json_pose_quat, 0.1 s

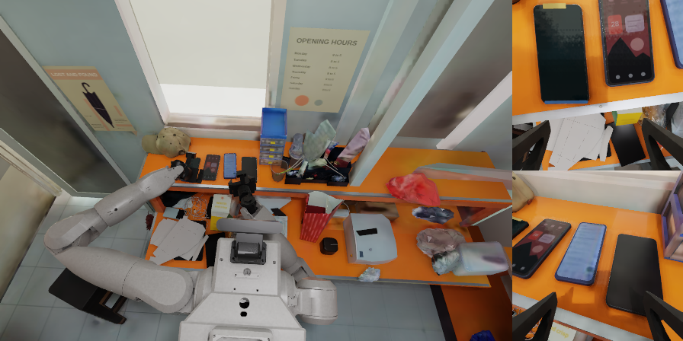R 555 70 421, 87 26 -42, 29 -96 -1, 84. L 547 305 440, 40 -6 -91, -14 -99 0, 89. Camera -102 -21 1536, 54 1 -84, 5 -100 2
{"right": {"position": [0.555, 0.070, 0.421], "rotation": [0.081, -0.834, -0.121, -0.532], "gripper": 0.084}, "left": {"position": [0.547, 0.305, 0.440], "rotation": [0.015, 0.975, -0.068, 0.209], "gripper": 0.089}}

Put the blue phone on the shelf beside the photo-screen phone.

{"right": {"position": [0.543, 0.053, 0.421], "rotation": [0.087, -0.836, -0.139, -0.524], "gripper": 0.086}, "left": {"rotation": [0.014, 0.976, -0.068, 0.209], "gripper": 0.090}}
